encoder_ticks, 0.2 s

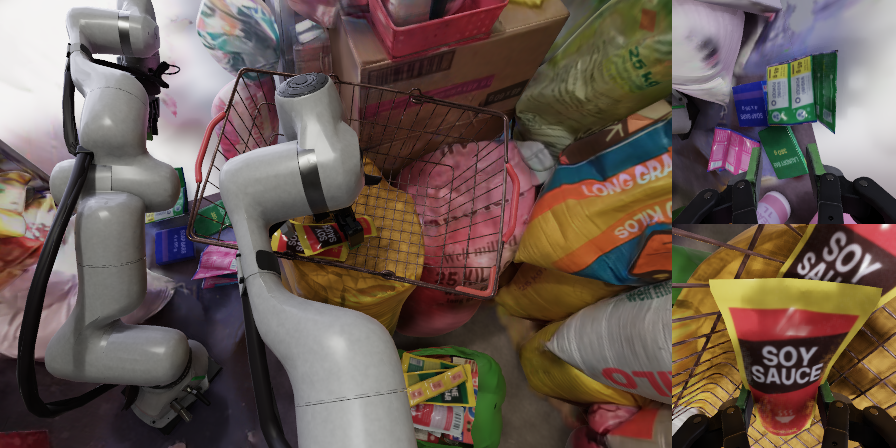R joints 55 16 -12 -75 -7 78 -108, 436 78 441, -3 -26 -97, 45 86 -25, 56. L joints 33 54 18 -45 0 65 -79, 426 761 252, -53 -22 -82, 61 57 -55, 43. Camera 184 -80 1122, 34 25 -91, 59 -81 0
2676,2224,1916,1199,1972,2937,819,56,2428,2657,2256,1540,2048,2782,1154,43

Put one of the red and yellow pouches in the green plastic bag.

2672,2221,1916,1188,1967,2935,820,16,2428,2657,2256,1540,2048,2782,1154,42
